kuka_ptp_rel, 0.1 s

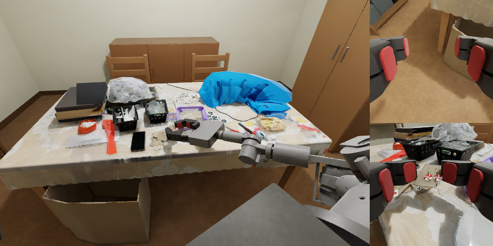R joints 124 -48 36 73 32 2 -157, 829 -389 78, 88 38 -27, 39 -92 -3, 22. L joints -97 -115 91 -124 23 82 11, 692 445 3, 72 5 -69, 2 -100 -5, 106. Torso joints 487. Base. Head -32 36. Camera 123 -30 682, 68 -43 -59, -53 -85 1

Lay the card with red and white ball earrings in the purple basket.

R: PTP_REL {A1 -2.51, A2 -3.05, A3 5.87, A4 1.94, A5 -3.45, A6 -5.58, A7 -0.68}
R: GRIP(12.0)
